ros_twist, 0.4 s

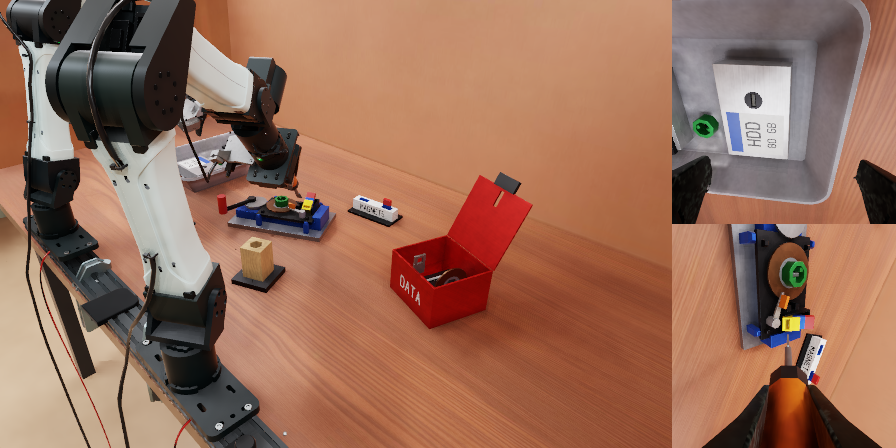R 318 -53 152, 57 30 -76, 66 37 65, 24. L 334 366 118, 9 4 -99, -100 0 -9, 86. Camera -183 -695 521, 60 62 -50, 72 -70 0

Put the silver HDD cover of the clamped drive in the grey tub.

right_twist: {linear: {x: -0.108, y: -0.034, z: 0.030}, angular: {x: -0.35, y: 0.63, z: 0.03}}
right_gripper: {position: 0.000}
left_twist: {linear: {x: 0.000, y: 0.000, z: 0.000}, angular: {x: 0.00, y: 0.00, z: 0.00}}
left_gripper: {position: 0.087}
